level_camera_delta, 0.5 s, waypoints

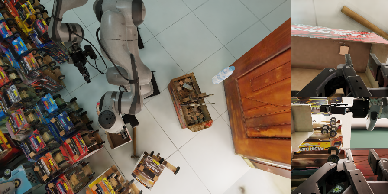R -326 911 299, 44 -5 -90, -3 -100 4, 29. L -130 985 26, 5 100 -8, 51 -10 -86, 30. Camera 1229, 1 98 21, 100 -1 0

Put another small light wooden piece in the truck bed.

R500500500500500500501 L700495531501437502499
